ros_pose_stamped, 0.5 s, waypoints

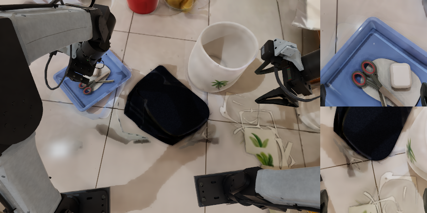R 263 -312 265, 4 46 -89, 91 -38 -15, 98. L 431 222 149, 15 61 -78, 97 -25 -1, 98. Camera 115 -1 621, 30 -9 -95, -11 -99 6
right_pose: {position: {x: 0.2632, y: -0.3124, z: 0.2649}, orientation: {x: -0.816, y: -0.525, z: -0.148, w: 0.188}}
right_gripper: {position: 0.0977}
left_pose: {position: {x: 0.4305, y: 0.2217, z: 0.1495}, orientation: {x: -0.747, y: -0.575, z: -0.260, w: 0.207}}
left_gripper: {position: 0.0977}

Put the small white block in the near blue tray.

right_pose: {position: {x: 0.2632, y: -0.3123, z: 0.2651}, orientation: {x: -0.818, y: -0.524, z: -0.150, w: 0.183}}
right_gripper: {position: 0.0982}
left_pose: {position: {x: 0.4300, y: 0.2241, z: 0.1505}, orientation: {x: -0.746, y: -0.573, z: -0.262, w: 0.214}}
left_gripper: {position: 0.0982}
